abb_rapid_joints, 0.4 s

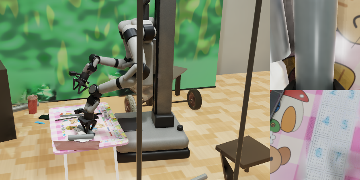R joints 14 19 -19 -130 5 73 -3, 474 -84 137, 52 23 -82, 41 -91 0, 89. L joints -1 56 -28 -107 0 50 -37, 400 287 20, 10 -11 -99, -77 -64 0, 27. Torso joints 283. Base. Camera 332 1915 857, -12 -93 -34, -99 13 0
T_ROB_R: MoveAbsJ [13.6,19.4,-18.9,-130.1,5.4,72.8,-2.8], vmax, fine, tool0;
T_ROB_R: g_MoveTo 89.3;
T_ROB_L: MoveAbsJ [-0.9,55.7,-28.4,-107.0,-0.3,50.4,-36.8], vmax, fine, tool0;
T_ROB_L: g_MoveTo 26.6;
Set_torso [282.9];
Set_base [0.0,0.0,0.0];

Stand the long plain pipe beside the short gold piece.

T_ROB_L: MoveAbsJ [-0.7,55.6,-28.3,-106.9,-0.2,49.3,-36.9], vmax, fine, tool0;
T_ROB_L: g_MoveTo 0.0;
Set_base [-0.2,0.0,0.0];
